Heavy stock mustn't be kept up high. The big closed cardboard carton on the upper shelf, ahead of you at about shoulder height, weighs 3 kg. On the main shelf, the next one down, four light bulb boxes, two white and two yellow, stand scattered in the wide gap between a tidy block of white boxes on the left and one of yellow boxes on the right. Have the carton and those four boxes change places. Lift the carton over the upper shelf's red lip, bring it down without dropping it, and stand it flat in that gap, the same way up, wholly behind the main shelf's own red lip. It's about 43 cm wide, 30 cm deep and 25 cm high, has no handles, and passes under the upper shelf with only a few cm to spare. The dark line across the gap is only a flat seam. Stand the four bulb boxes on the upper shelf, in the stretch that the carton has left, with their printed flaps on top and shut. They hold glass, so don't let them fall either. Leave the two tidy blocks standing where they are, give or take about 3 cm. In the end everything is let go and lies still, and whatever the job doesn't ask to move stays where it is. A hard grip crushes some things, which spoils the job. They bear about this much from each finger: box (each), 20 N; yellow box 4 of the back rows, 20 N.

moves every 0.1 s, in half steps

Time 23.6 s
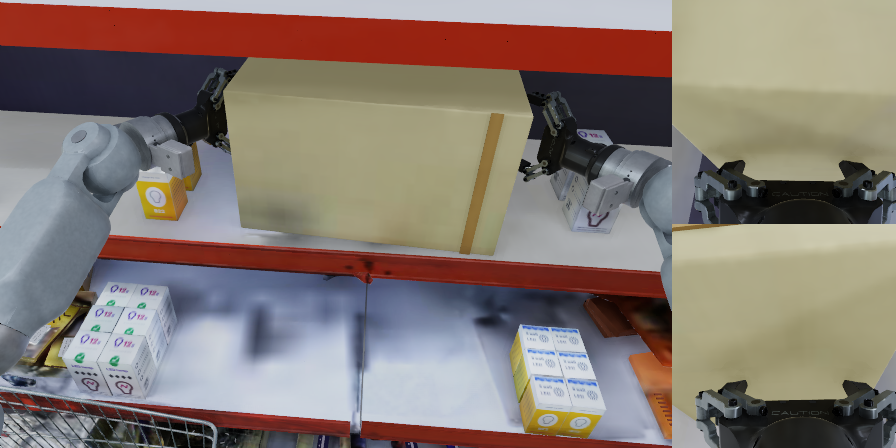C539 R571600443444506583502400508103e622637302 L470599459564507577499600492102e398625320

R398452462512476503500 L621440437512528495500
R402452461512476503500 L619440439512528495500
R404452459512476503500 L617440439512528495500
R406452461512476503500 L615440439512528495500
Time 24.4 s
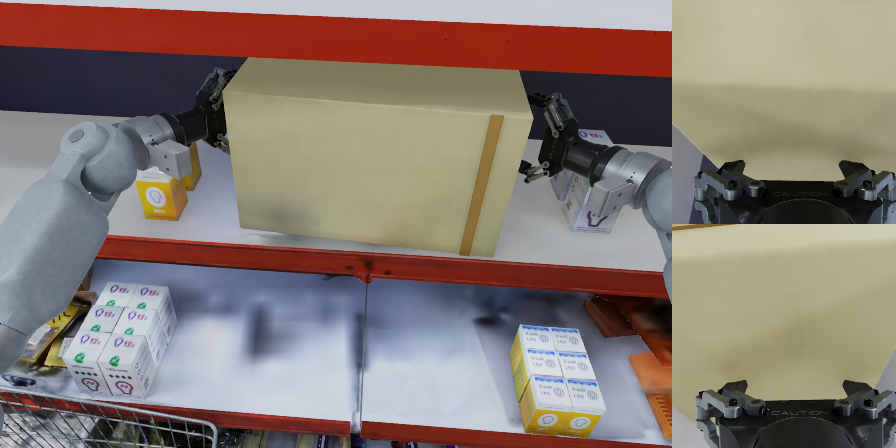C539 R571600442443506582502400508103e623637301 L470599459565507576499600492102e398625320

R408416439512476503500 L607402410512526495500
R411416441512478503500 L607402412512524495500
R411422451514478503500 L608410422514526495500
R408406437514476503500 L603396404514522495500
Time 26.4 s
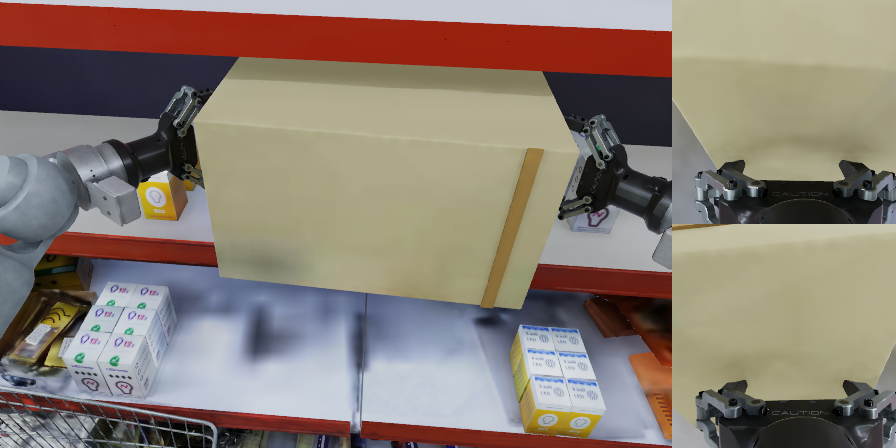C539 R569592405437506578501400509103e636635273 L467590419570507572499600491102e377629296

R424464396510480503500e513494449 L571458370510524497500
R426464396512480503500 L571456372510524497500
R428464394512480503500 L569458372512526495500e484512469
R428468392510478501500 L567466372510526495500e484516465
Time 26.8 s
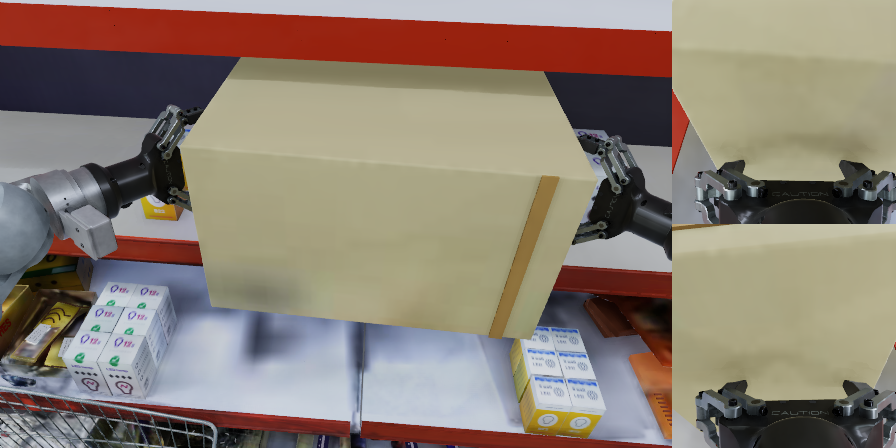C539 R568592392436506577501400509103e639630259 L466590404572507569499600491102e371631286

R428468394510478501500 L563466374510524497500
R430466394510480503500 L563460372510524497500
R428468392510480503500 L561466372510522497500
R428474396510480503500 L557472377510522497500
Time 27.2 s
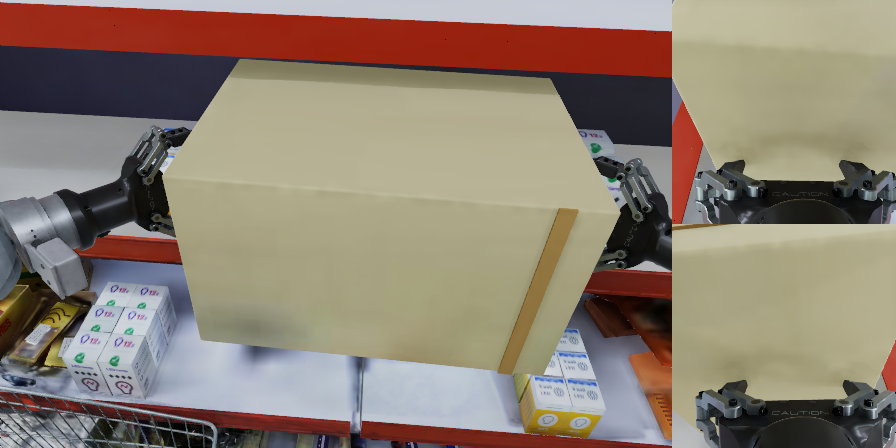C539 R567591380435505576501400508103e640620243 L466589391573506568499600492102e367631276

R430476396508480504500 L557476377508522498500
R430476394508478504500 L557476375508524498500
R432472398510480503500e474458425 L555472379510524497500
R432472398508480504500e472468427 L553474379510522497500
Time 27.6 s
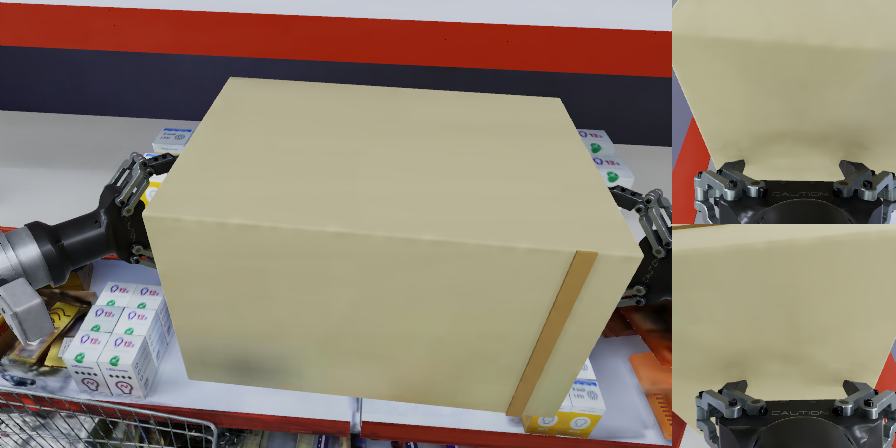C539 R566591364433505574501400508103e634609223 L464590376576506565499600491102e364629261

R430476394508480504500 L551476377508522498500
R432476400508480504500 L551476379508522498500
R432504428508480504500 L557506409508520498500
R429534454508482504500e501526490 L561536437508518496500
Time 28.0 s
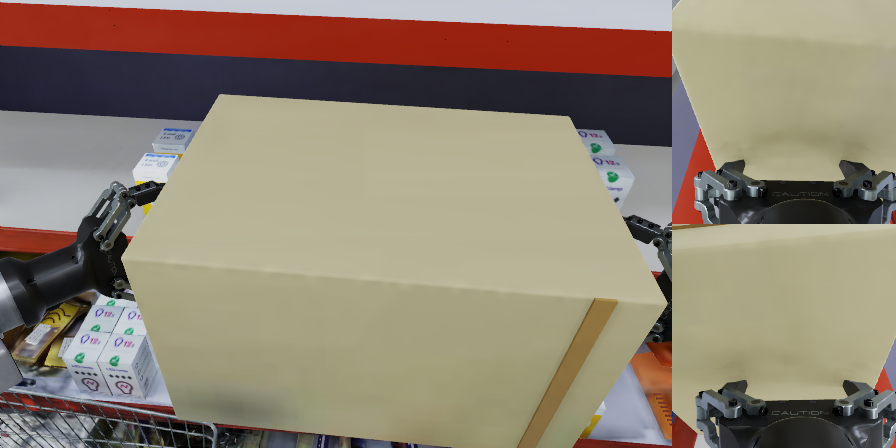C539 R565594355433505574501400507103e628606211 L463593365577505564500600492102e363626247

R428556464504482504500e506530500 L563556448506518498500
R426532462504480506500 L559530449506520498500
R424526462506480506500 L561524446508520496500
R424536460508480506500 L563534446510520495500
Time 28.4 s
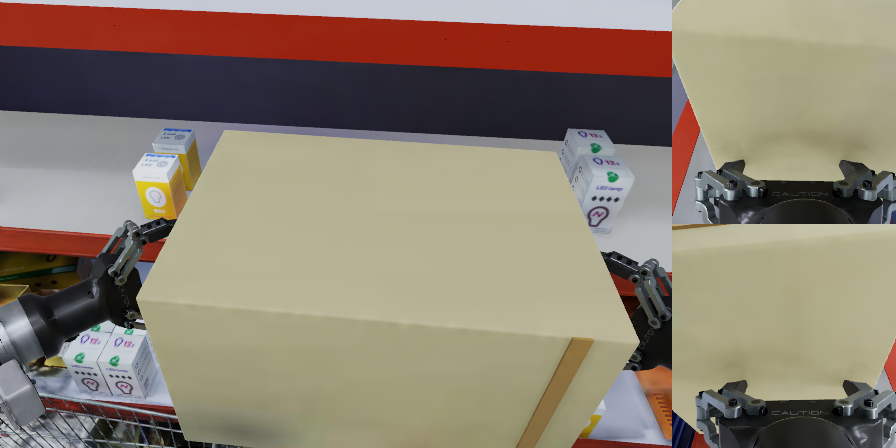C539 R565606355434505575501400507103e628608210 L463605365576505564499600493102e363624241

R422554460504480506500 L565550444506522496500
R422530460504480506500 L565528442504522496500e502484492
R420526458504480506500 L565524442506520494500e502482494
R420530460506480508500e509518510 L569526442510522493500
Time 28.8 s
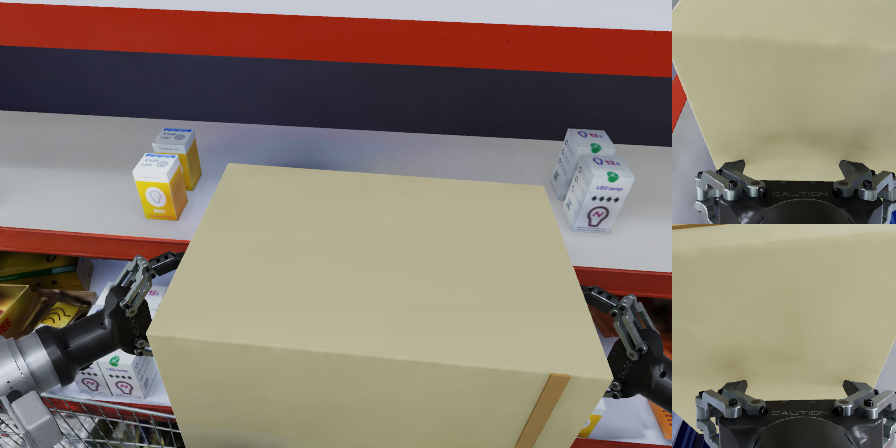C539 R564619355434505575501400507103e628609209 L463618366576505565499600492102e364621237

R420548462504480508500e511516513 L571542440506522494500
R420528462504480508500 L567522440504522494500
R416522461504478508500 L567518442506522492500
R416532463506478508500 L569528444506522492500
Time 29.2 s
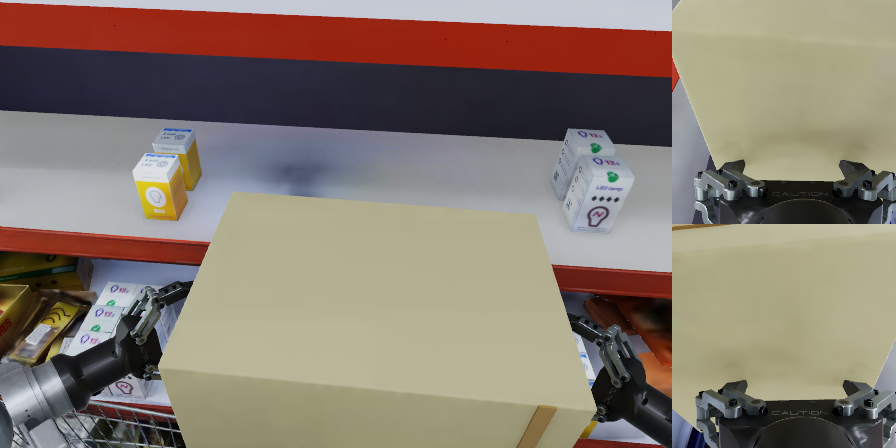C539 R565632355435505576501400507103e629610210 L463630365577505564499600493102e364619237

R414548465502480508500 L571544444504522492500
R416522465503480510500 L571518446503522490500
R414518463505478510500 L567514448503520490500
R412526463507478510500 L565522452507520490500
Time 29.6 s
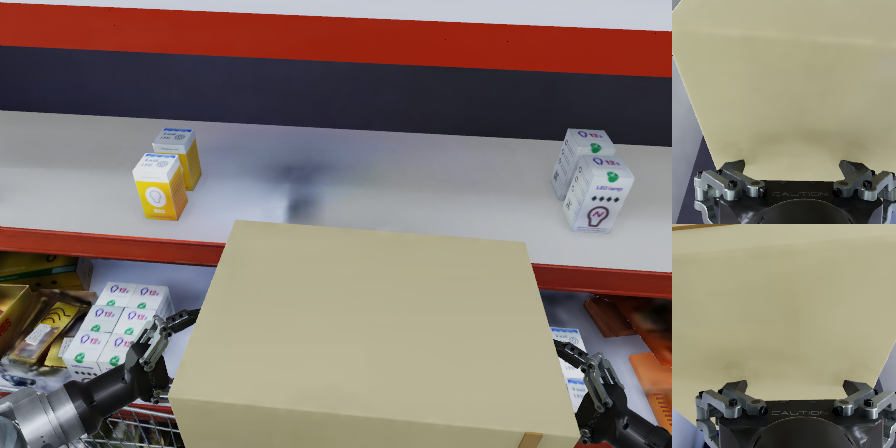C539 R564644355436505576501400507103e631610214 L463643365577505564499600493102e364620239

R416542465505480510500 L567538452503520490500
R420540466505480510500e521498551 L567534452503520488500
R420534470505480512500e521500557 L566530454503520488500
R422536472505480512500 L566530456503520488500
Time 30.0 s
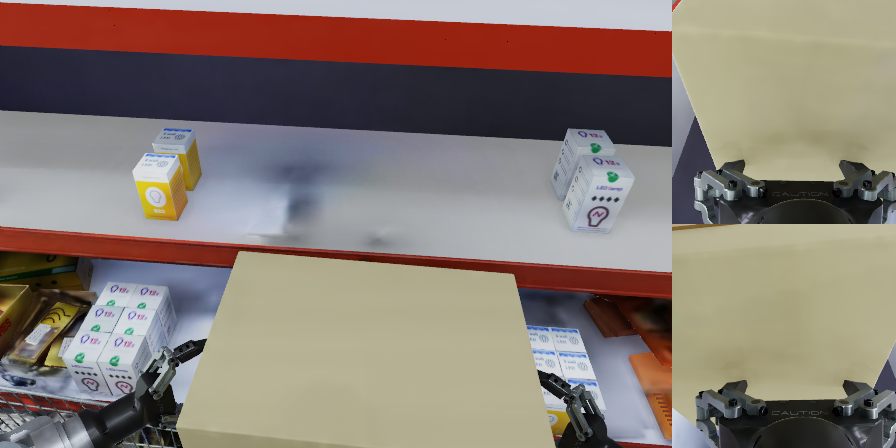C539 R564660354436505577501400508103e634610221 L462659364577506564499600492102e363622243

R424534474505482512500 L566530456505520488500
R427532476505482512500 L566528458505518486500
R425532476505482512500 L566526462503518486500
R422500506505482512500 L564494492503518488500
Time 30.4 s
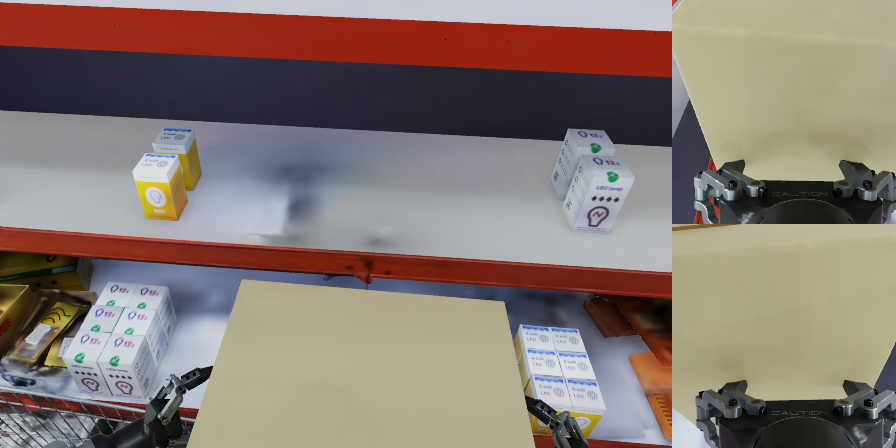C539 R564675355436506577501400509103e637614231 L462674365577507563499600491102e363628249

R422470534507482512500 L563464522505518488500
R423448550511482511500 L566442534509518485500
R423444552511480511500 L568440534509518485500e511568549
R419448551509480510500 L572444534507520488500e515572551
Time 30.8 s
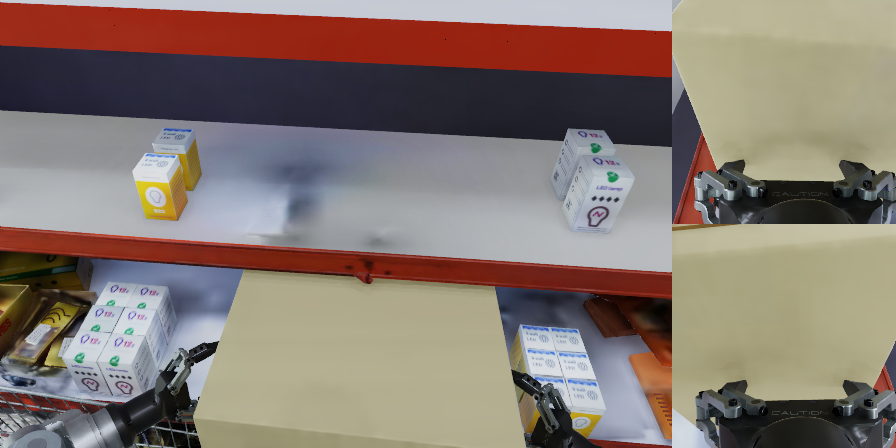C539 R564676368436506577501400509103e639620241 L462675379577507563499600491102e364638257

R413446549509480510500 L572442532507518486500
R407442547511480511500 L574440532507518486500
R405444549509480512500 L578440530507520486500
R403442548509478510500 L582440525507522486500
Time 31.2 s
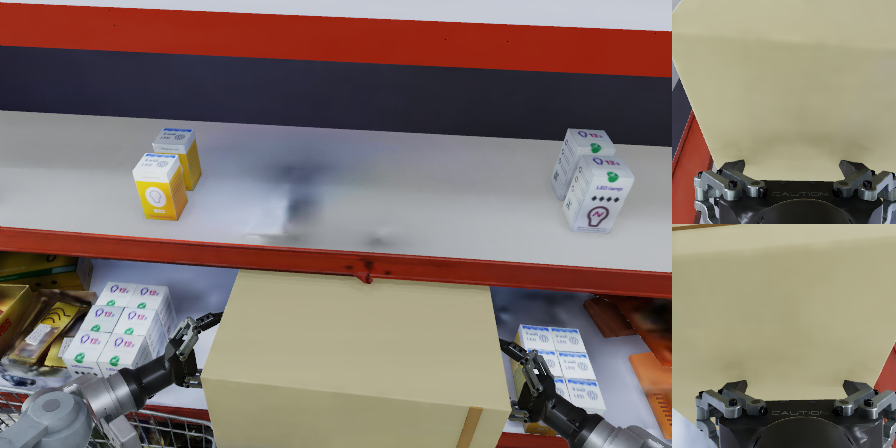C539 R563677381437506577501400509103e640625251 L461675392576507564499600491102e367646266

R401440548511478511500 L586438525507522486500
R398440546511478511500 L590438527509522485500
R394440546511476511500e488548573 L594438527509522485500
R395438522509476512500e489540553 L594438503507522486500
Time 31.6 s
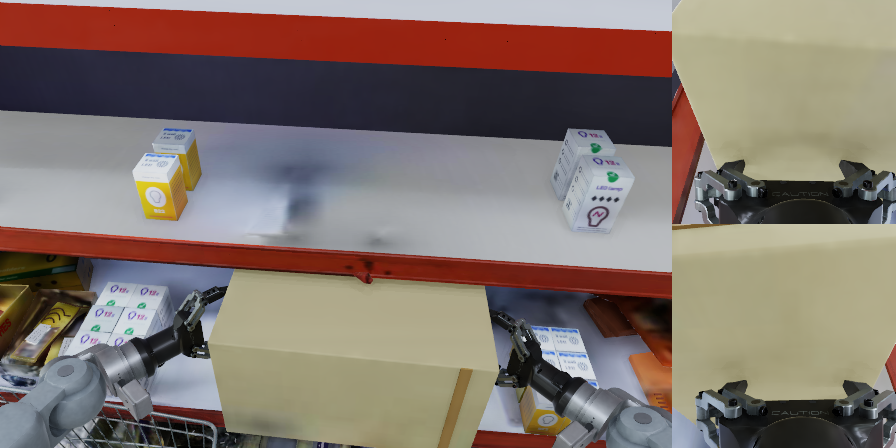C539 R563676398437506578501400508103e639632263 L461675408576507565499600491102e372653277

R393440520509478512500 L596436503507524486500
R390444530509476512500 L603440512507526486500
R388442542509476514500 L606438524509524485500
R389438520509476514500 L606436500509526485500e541528556
